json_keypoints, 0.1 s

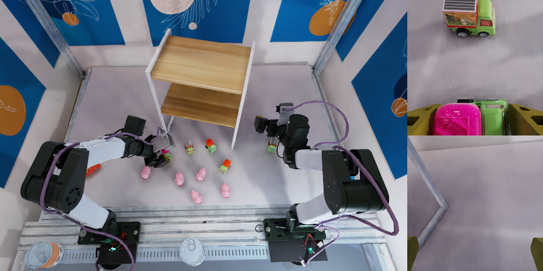R 395 -278 102, 90 19 -39, 13 -98 -16, 93. L 284 139 32, 19 -59 -79, -95 -30 -1, 51. Camera -110 -11 850, 50 0 -87, -2 -100 -1
{"right": {"points": [287.1, -299.9, 148.4, 387.9, -222.4, 110.7, 402.8, -332.9, 92.6]}, "left": {"points": [261.0, 209.2, 126.4, 250.3, 128.2, 31.6, 318.2, 149.4, 32.5]}}

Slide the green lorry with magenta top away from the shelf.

{"right": {"points": [287.1, -299.9, 148.4, 387.9, -222.4, 110.8, 402.8, -332.9, 92.7]}, "left": {"points": [258.2, 212.6, 120.2, 245.8, 130.4, 27.6, 309.3, 147.8, 27.1]}}
